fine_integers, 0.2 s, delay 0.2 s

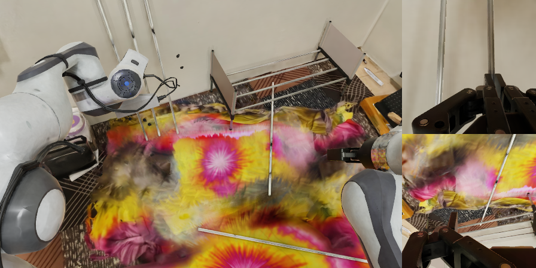R 349 -365 378, 48 -1 -88, 1 100 0, 88. L 695 278 293, 70 27 -67, -37 93 -2, 7. Camera -2 -3 1009, 55 2 -84, 1 -100 -1
34890,-36499,37834,144,26452,-76,8840,69536,27770,29315,-4407,22624,1756,726

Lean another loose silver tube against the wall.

34887,-36499,37834,145,26453,-76,8840,69639,27666,29330,-4391,22618,1745,471
